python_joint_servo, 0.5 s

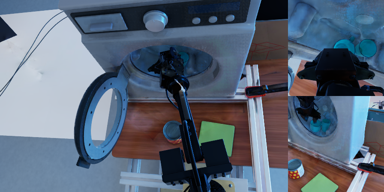R joints 15 3 20 22 35 -17, 354 134 185, 46 34 -82, 35 -92 -18, 33. Camera -1 -2 824, 36 26 -90, 11 -97 -23
arm.servo_j([0.262, 0.046, 0.348, 0.387, 0.612, -0.292])
arm.gripper.move(0.033)

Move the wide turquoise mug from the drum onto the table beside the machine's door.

arm.servo_j([0.296, 0.166, 0.316, 0.431, 0.522, -0.329])
arm.gripper.move(0.027)
